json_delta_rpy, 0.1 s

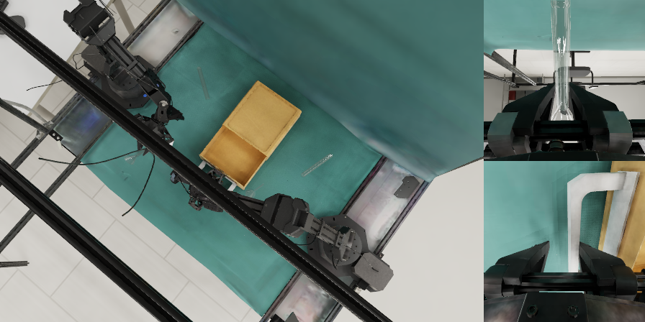R -113 -15 26, 22 -2 -98, 98 3 22, 36. L -165 231 134, -73 -3 -68, 4 -100 0, 16. Camera -223 -231 1509, 17 13 -98, 63 -78 0

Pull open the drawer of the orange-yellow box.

{"right": {"position": {"x": -1.4, "y": 0.0, "z": -0.1}, "grip": 0.54}, "left": {"grip": 0.00}}
